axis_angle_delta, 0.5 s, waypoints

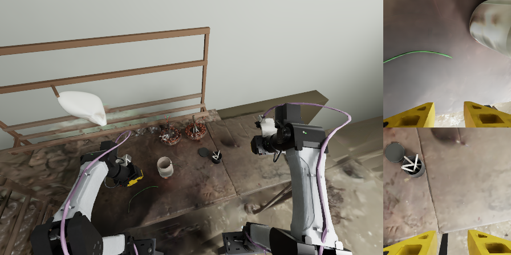R 275 -291 308, 47 1 -88, 1 -100 0, 23. L 255 221 133, 13 -37 -92, 39 -83 39, 23. Camera -44 -8 817, 65 -4 -76, -7 -100 0

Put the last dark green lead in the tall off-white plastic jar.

right position: 0.0 0.0 0.0; rotation: -0.92 -0.16 -0.37 0.1
left position: -3.2 6.3 -1.8; rotation: 0.67 -0.54 -0.51 40.9; gripper: 2.3
